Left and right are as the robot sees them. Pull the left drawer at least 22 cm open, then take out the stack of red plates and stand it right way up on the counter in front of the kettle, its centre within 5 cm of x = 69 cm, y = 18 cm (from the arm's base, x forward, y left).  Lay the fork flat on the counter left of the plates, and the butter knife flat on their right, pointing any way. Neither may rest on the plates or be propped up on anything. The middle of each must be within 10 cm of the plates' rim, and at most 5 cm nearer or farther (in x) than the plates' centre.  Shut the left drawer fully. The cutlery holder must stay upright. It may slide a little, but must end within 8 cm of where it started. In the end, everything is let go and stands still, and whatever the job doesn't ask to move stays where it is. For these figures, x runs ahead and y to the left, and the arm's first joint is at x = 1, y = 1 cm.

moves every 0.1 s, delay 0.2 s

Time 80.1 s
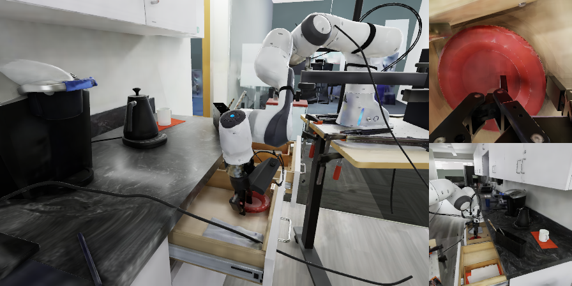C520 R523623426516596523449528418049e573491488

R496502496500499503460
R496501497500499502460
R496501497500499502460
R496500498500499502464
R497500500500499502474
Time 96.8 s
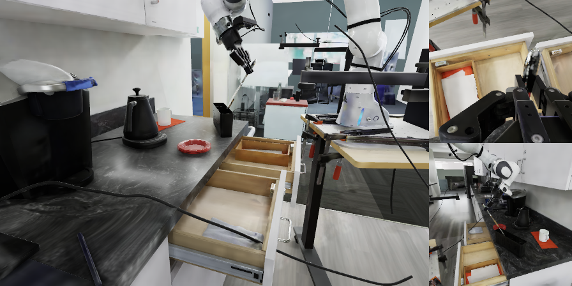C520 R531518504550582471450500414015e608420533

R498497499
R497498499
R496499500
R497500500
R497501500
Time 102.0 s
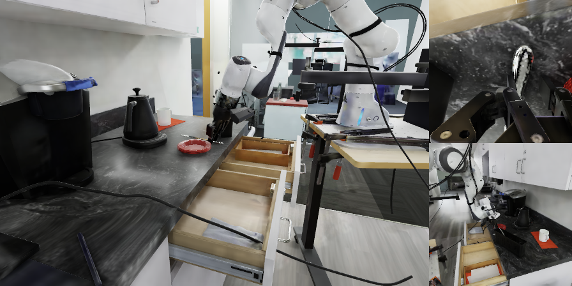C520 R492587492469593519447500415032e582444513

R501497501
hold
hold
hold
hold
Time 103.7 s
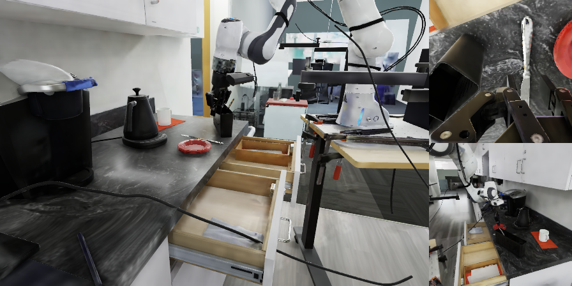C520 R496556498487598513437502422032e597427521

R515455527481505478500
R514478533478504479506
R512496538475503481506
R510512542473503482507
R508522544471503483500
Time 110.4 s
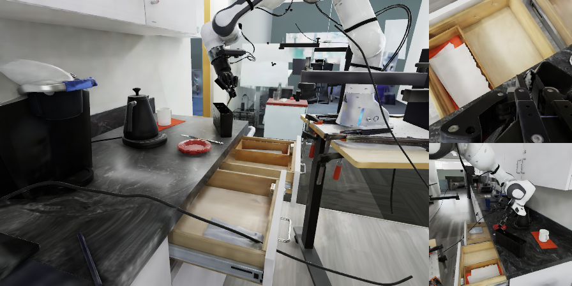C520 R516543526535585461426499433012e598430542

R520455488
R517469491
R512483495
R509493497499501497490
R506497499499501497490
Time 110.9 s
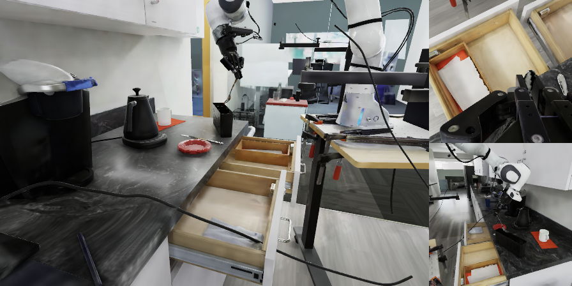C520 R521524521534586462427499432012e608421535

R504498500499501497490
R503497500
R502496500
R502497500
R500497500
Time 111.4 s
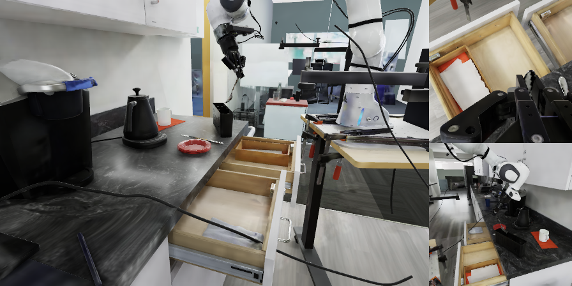C520 R523523521535586462427499432012e609420534

R499498500
R498498500
R497499500
R497500500
R498501500
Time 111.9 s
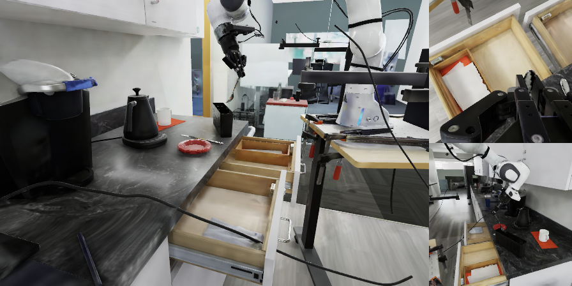C520 R524523521536585461426500432012e610420534

R498502500
R499502500
R499502500
hold
hold
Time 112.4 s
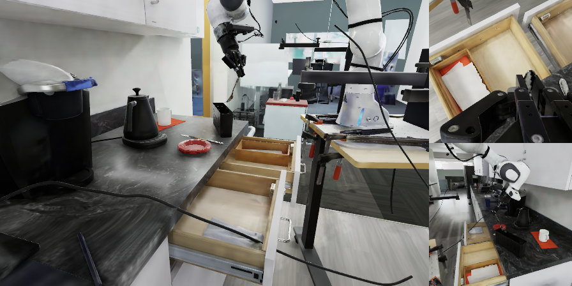C520 R523522521536585461426500433012e609420534

hold
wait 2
R496500491502497503490
R492499481503495506490
R483499459507490514490
R475499442510486521490
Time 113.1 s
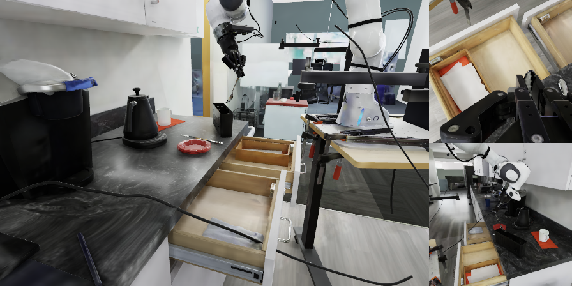C520 R523522519536585461427499432012e609420534

R473501430512483526490
R476504427513481528490
R478514433513480528490
R479523441513480528490
R478538449512479526490
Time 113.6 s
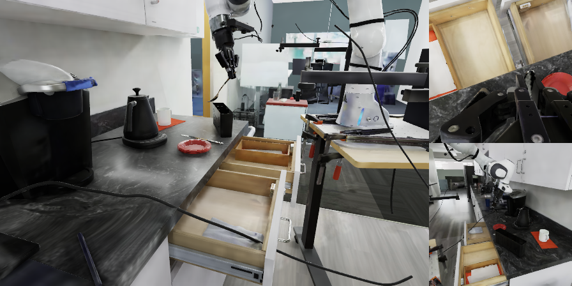C520 R511523494520594473442489419012e609418526

R478549453511478525490
R476560455509477523490
R474567454508476522490
R472571453507476521490
R471572452507475521490
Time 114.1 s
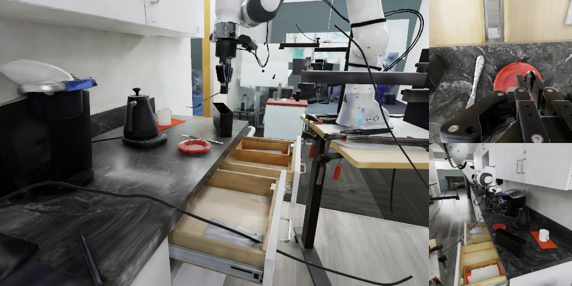C520 R503536472494599488471487405012e606420518

R471571450507475521490
R469569448507474521490
R469565450506476520490
R469563452506477519490
R475556465504482515490
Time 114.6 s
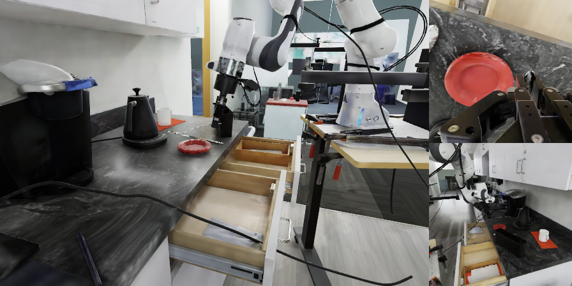C520 R494562454472596493503494400012e591433510

R480550476503487511490
R486540488501492507490
R489531495500494505490
R492520498499496503490
R495513498499496503490
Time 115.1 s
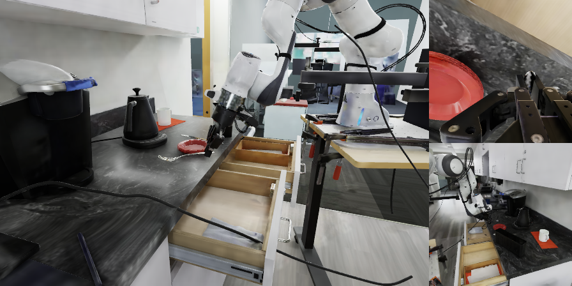C520 R488583444460591492520501402012e582449496

R497505497499497503490
R499502497499497502490
R501501497499497501490
R502501497499497501490
R502499498499497501529
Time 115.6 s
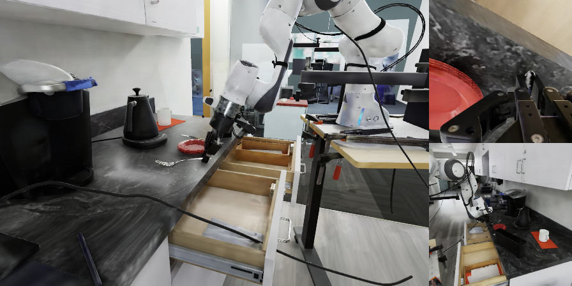C520 R486587444459591492521501402012e580453494

R503497498499497501529
R502496498500497501528
R503497499500497501519
R503497499500497501510
R503497499
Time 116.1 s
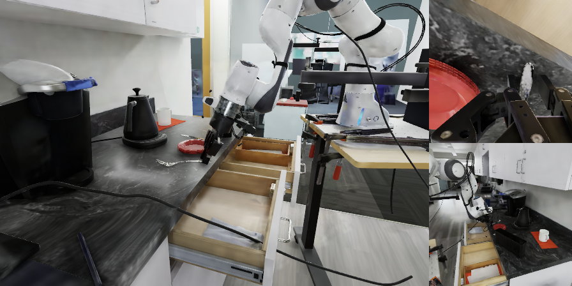C520 R486587443459591491521500402036e580453494

R503497499
R502497499
R503497500
R503498501
R503498502
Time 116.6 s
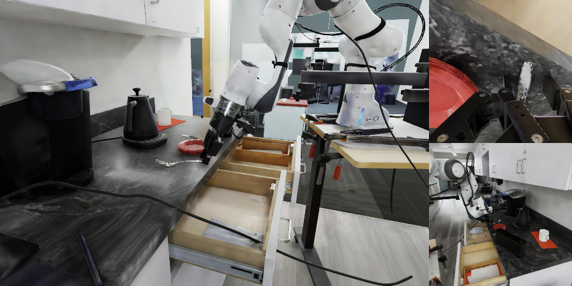C520 R486587443458590491522500403041e580453493

R503499502
R503499502
R503498502
R502498501
R501497501
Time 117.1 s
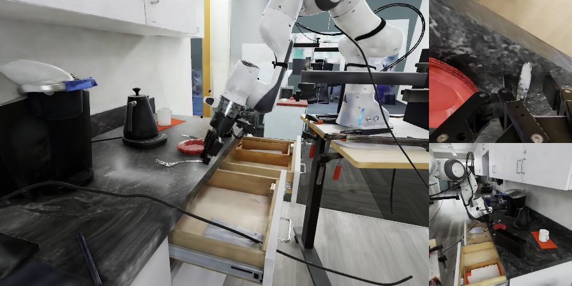C520 R486587443458590490523500403041e580453493

R501498501
hold
hold
hold
hold
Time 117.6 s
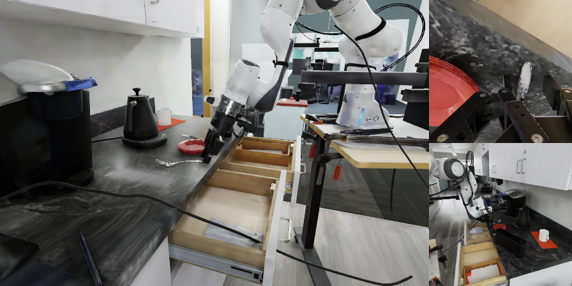C520 R487586443458590490524500403041e581452493

hold
R502493500
R506486501
R523480499500503498500
R540477496500505497500
R563487490501509494489
R579498485501514491489
R589507483502517490485
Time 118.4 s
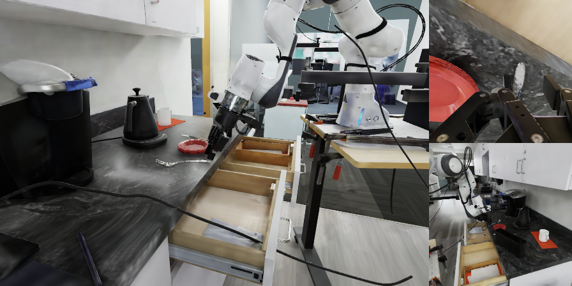C520 R492582443459591490523500403039e584448493

R592512484503518489493
R590513485503519489488
R588512486503519490493
R586511487502519490488
R585511486502519490493
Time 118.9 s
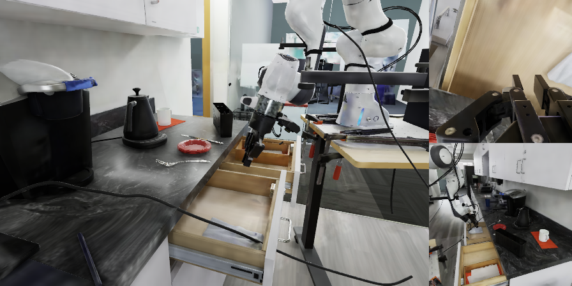C520 R525586434470595497509500400018e595439484

R582512486503519490488
R580514485503519491493
R563522487502516493493
R548531490502514494500
R525542496502511496500
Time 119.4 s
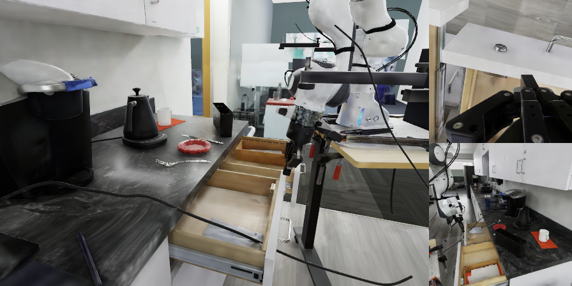C520 R557593429483598504490503400001e603436478

R508553498501509497500
R487547501500507499500
R472538500499505500500
R459525501499504501500
R453515501499503502500
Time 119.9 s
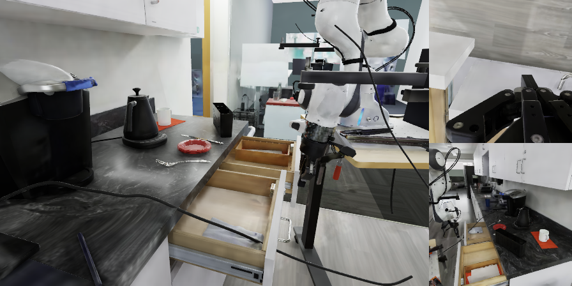C520 R567604431488599508483506402000e603441471

R442510506503500507500
R433509511507499512500
R424509515511497517500
R414509519514497521500
R409508521515498523500
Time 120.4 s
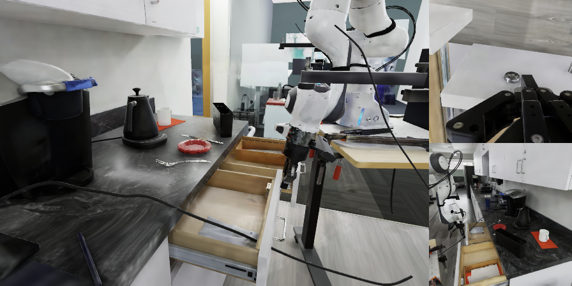C520 R553607435483598511481507402000e599447470

R408507521516498524500
R408507520516498524500
R408507520516498524500
R414507517514498522500
R420508515512497520500
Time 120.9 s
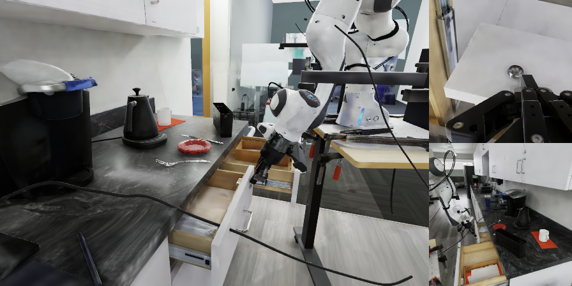C520 R526607444460588525483519403000e603456460

R434508510509498515500
R447508505505498511500
R458507501503499507500
R464507500501500505500
R467508500501500504500
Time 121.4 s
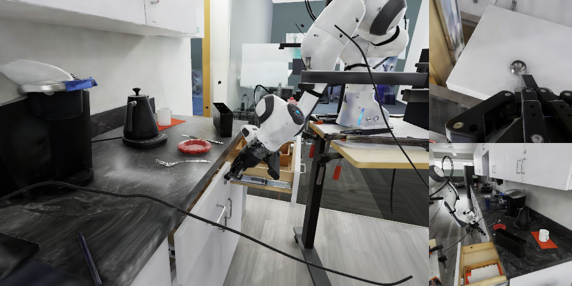C520 R505607450445577533481527406000e603467454

R467508501
R468508501
R470508500
R476508498
R477506498
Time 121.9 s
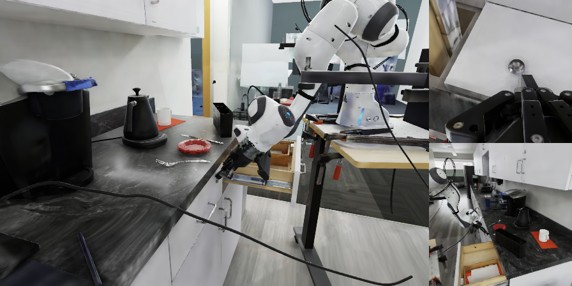C520 R498607452443575534479526406000e600470455

R478506499
R478505499
R478505499
R478505499
R478505499
R478505499
R489504498501499502514
R500503496501499502509
R518492493502499502540
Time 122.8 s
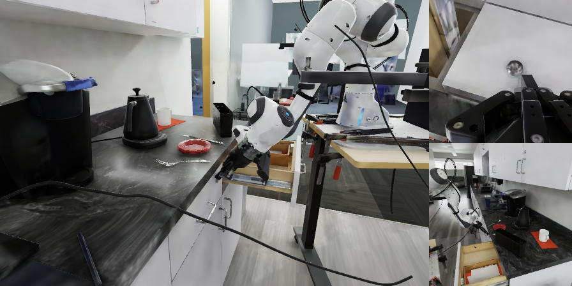C520 R498608452443575533480526406001e600470456

R536482490502499502534
R543472487501500501540
R544464486500501501540
R533466490499501500540
R523472496499502500540
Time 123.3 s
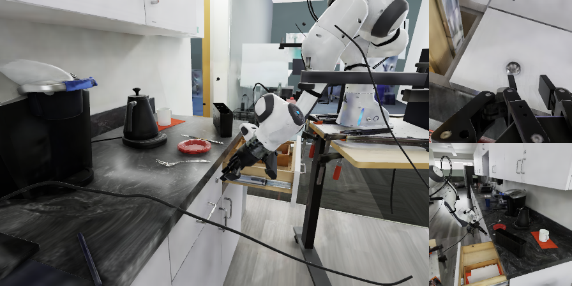C520 R505604449442574533482528406036e605467453

R514482501500502500537
R508491502500502500528
R504497501500501501518
R502499499501501501509
R501500498
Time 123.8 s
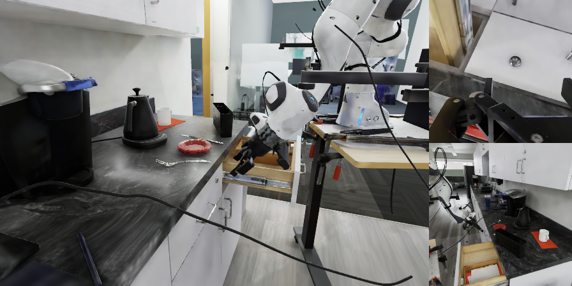C520 R512596448443575533481527406083e611457453

R501500496
R501500496
R500500495
R499500496
R498500497
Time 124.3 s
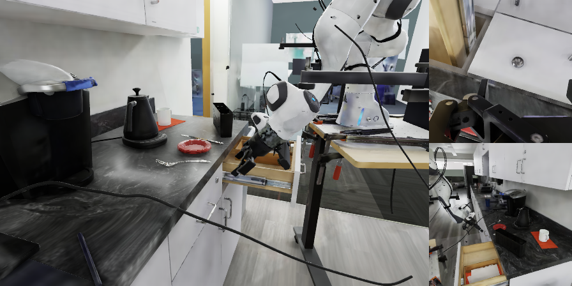C520 R512595448442574534480528406087e611457453

R498500498
R498501500
R498502500
R499502501
R499502501
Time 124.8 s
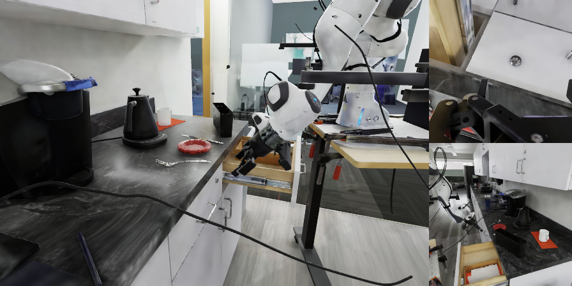C520 R512595447442574534480528406087e612456453

hold
hold
hold
hold
hold
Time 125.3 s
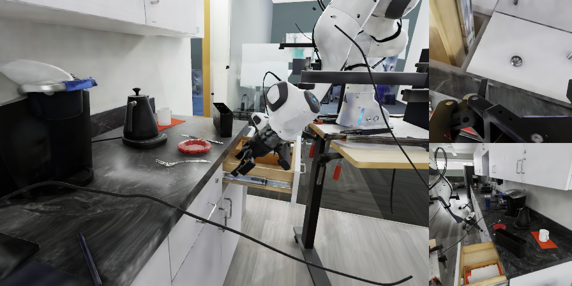C520 R512595448442574534480528406087e611456454

hold
hold
hold
hold
hold
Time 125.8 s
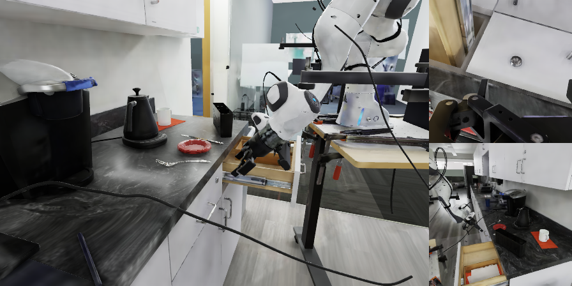C520 R512595447442574534480528406087e611456454

hold
hold
hold
hold
hold
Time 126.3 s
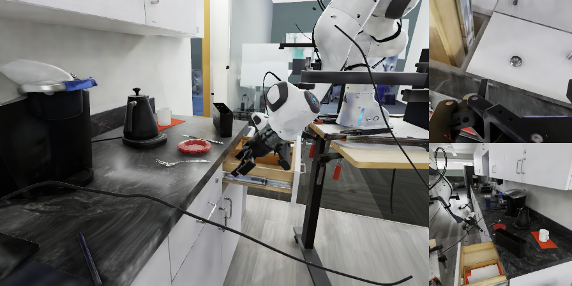C520 R512595447442574534480528406087e611456454

done
